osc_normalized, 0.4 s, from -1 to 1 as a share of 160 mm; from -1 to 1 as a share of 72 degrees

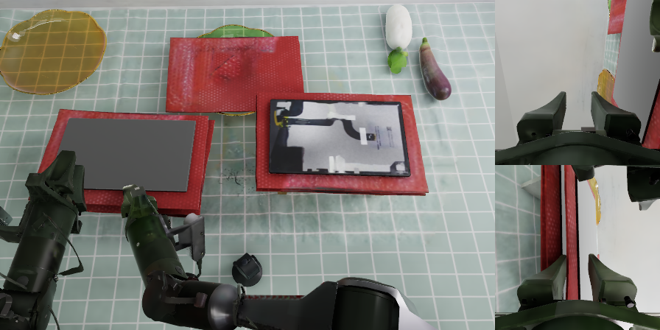R 272 207 127, 82 44 -37, 43 -4 90, 27. L 289 281 220, 99 -6 -13, -13 -2 -99, 30. Camera -8 1 813, 45 2 -89, 1 -100 -2

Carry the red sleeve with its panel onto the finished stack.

[-0.116, -0.007, 0.116, -0.015, -0.010, 0.027, 0.46, 0.005, -0.005, 0.000, 0.003, 0.000, -0.002, 0.39]
